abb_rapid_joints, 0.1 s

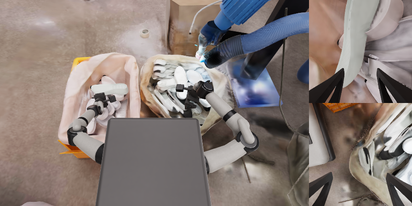R joints -81 67 -59 -110 23 47 -79, 430 -204 494, 1 26 -97, 97 -23 -5, 89. L joints -62 50 -80 -66 15 3 1, 595 363 294, 81 -2 -58, -57 -22 -79, 54. Camera -180 2 1426, 54 -1 -84, 1 -100 1
T_ROB_R: MoveAbsJ [-80.7,67.1,-58.6,-110.3,23.1,47.3,-78.8], vmax, fine, tool0;
T_ROB_R: g_MoveTo 88.9;
T_ROB_L: MoveAbsJ [-61.7,49.8,-80.1,-65.8,14.7,3.5,1.1], vmax, fine, tool0;
T_ROB_L: g_MoveTo 53.6;

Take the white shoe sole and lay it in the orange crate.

T_ROB_R: MoveAbsJ [-80.6,67.2,-58.8,-110.3,22.9,47.2,-79.0], vmax, fine, tool0;
T_ROB_R: g_MoveTo 89.3;
T_ROB_L: MoveAbsJ [-68.4,56.5,-84.3,-75.2,17.9,6.7,0.9], vmax, fine, tool0;
T_ROB_L: g_MoveTo 54.8;
